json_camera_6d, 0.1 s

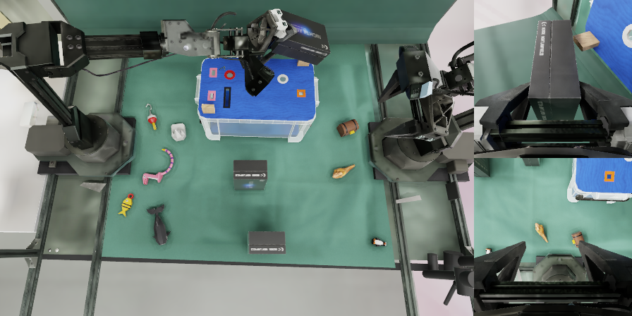R 311 -87 614, -41 27 87, 1 -95 30, 74. L 119 -285 715, 83 -24 50, -42 32 85, 50. Camera 873, -1 -30 -95
{"right": {"position": [0.311, -0.087, 0.614], "rotation": [-0.911, -0.129, -0.392, 0.005, -0.954, 0.301], "gripper": 0.074}, "left": {"position": [0.119, -0.285, 0.715], "rotation": [0.370, 0.914, -0.166, -0.419, 0.324, 0.848], "gripper": 0.050}}

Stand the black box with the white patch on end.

{"right": {"position": [0.311, -0.087, 0.614], "rotation": [-0.911, -0.128, -0.391, 0.005, -0.953, 0.301], "gripper": 0.074}, "left": {"position": [0.138, -0.261, 0.679], "rotation": [0.354, 0.922, -0.155, -0.416, 0.303, 0.857], "gripper": 0.007}}
